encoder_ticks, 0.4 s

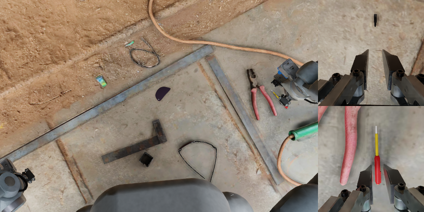R joints 0 39 -95 60 73 -27 -16, 377 -461 10, 0 0 -100, 56 -83 0, 17. L joints 53 -5 44 -114 -126 -6 -38, 179 402 110, 12 8 -99, 58 -81 1, 18. Camera 91 -1 1436, 21 -2 -98, -9 -100 0
2047,2487,967,2734,2883,1736,1863,17,2653,1988,2553,751,615,1979,1620,18

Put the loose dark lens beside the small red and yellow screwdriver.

2069,2469,967,2768,2878,1717,1867,20,2653,1988,2553,751,615,1979,1620,19
